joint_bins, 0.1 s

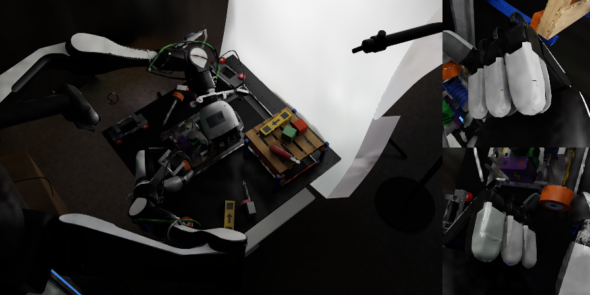R joints -51 -70 29 -136 -34 -31, 323 -37 59, 64 -19 -74, -8 -98 18, 32, tips 36 100 70, 38 43 75, 23 74 6, 39 72 -7, 54 70 -20. L joints 21 -100 119 106 -74 15, 484 -20 27, -20 8 -98, -35 -94 0, 0, tips 37 -87 69, 35 -60 71, 19 -74 13, 34 -73 -1, 48 -73 -14. Camera 27 -540 1142, 33 39 -86, 76 -65 0

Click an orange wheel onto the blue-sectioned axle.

125 122 135 121 125 134 24 128 128 128 128 128 128 128 128 128 128 128 128 128 128 128 128 128 128 128 128 128 0 128 128 128 128 128 128 128 128 128 128 128 128 128 128 128
